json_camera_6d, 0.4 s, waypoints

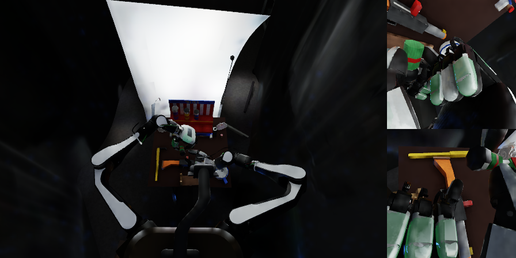R -26 145 1065, -49 -60 64, 37 -80 -47, 41, tips 45 104 70, 47 40 74, 21 76 6, 35 74 -11, 48 72 -25. L -63 106 1094, -13 90 41, 95 -1 32, 23, tips 31 -94 72, 31 -44 75, 20 -73 13, 36 -71 1, 49 -73 -16. Camera 1123, 1 -54 -84
{"right": {"position": [-0.026, 0.145, 1.065], "rotation": [-0.793, -0.003, -0.610, 0.366, -0.803, -0.471], "gripper": 0.041, "thumb": [0.045, 0.104, 0.070], "index": [0.047, 0.040, 0.074], "middle": [0.021, 0.076, 0.006], "ring": [0.035, 0.074, -0.011], "little": [0.048, 0.072, -0.025]}, "left": {"position": [-0.063, 0.106, 1.094], "rotation": [-0.287, -0.430, 0.856, 0.949, -0.005, 0.316], "gripper": 0.023, "thumb": [0.031, -0.094, 0.072], "index": [0.031, -0.044, 0.075], "middle": [0.020, -0.073, 0.013], "ring": [0.036, -0.071, 0.001], "little": [0.049, -0.073, -0.016]}}

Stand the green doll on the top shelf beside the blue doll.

{"right": {"position": [-0.055, 0.127, 1.069], "rotation": [-0.785, 0.009, -0.620, 0.362, -0.805, -0.470], "gripper": 0.048, "thumb": [0.045, 0.104, 0.070], "index": [0.047, 0.040, 0.074], "middle": [0.021, 0.076, 0.006], "ring": [0.035, 0.074, -0.011], "little": [0.048, 0.072, -0.025]}, "left": {"position": [-0.063, 0.106, 1.094], "rotation": [-0.287, -0.430, 0.856, 0.949, -0.005, 0.316], "gripper": 0.000, "thumb": [0.031, -0.094, 0.072], "index": [0.031, -0.044, 0.075], "middle": [0.020, -0.073, 0.013], "ring": [0.036, -0.071, 0.001], "little": [0.049, -0.073, -0.016]}}
